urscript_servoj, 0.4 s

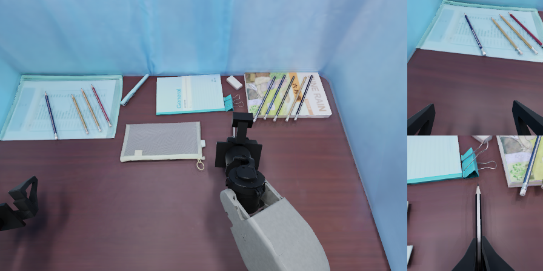R joints 15 -19 22 112 -35 -34 -38, 483 -156 36, 77 -5 -64, -7 -100 0, 6. L joints -45 28 3 -127 34 17 -25, 352 342 90, 85 15 -51, 17 -99 0, 79. Camera 250 -69 553, 43 -1 -90, -1 -100 0
servoj([0.2567, -0.3352, 0.3816, 1.9486, -0.6046, -0.5890, -0.6658]) # right
rq_move(238) # right
servoj([-0.7933, 0.4920, 0.0444, -2.2113, 0.5986, 0.2925, -0.4380]) # left
rq_move(31) # left

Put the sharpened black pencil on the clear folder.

servoj([0.2450, -0.3151, 0.3870, 2.0019, -0.6036, -0.6587, -0.6869]) # right
rq_move(255) # right
rq_move(27) # left
